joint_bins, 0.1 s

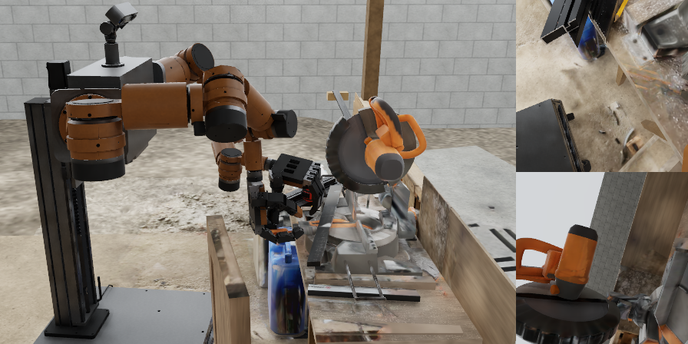R joints 2 78 143 60 -73 59 -127, 516 -241 193, 100 0 -5, 5 -45 89, 55, tips -93 -74 149, -107 -129 154, -83 -148 152, -37 -90 43, -19 -109 35. L joints -121 -93 -36 66 -119 58 -82, 515 69 95, 0 0 -100, 94 35 0, 57, tips -95 73 150, -108 131 154, -84 150 152, -36 90 43, -19 109 35. Camera 553 -1776 902, -9 93 -34, 99 10 0

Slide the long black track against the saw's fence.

130 125 130 130 130 126 129 94 128 128 128 128 128 128 128 128 128 128 128 128 128 128 128 127 128 127 125 128 126 126 94 128 128 128 128 128 128 128 128 128 128 128 128 128 128 128
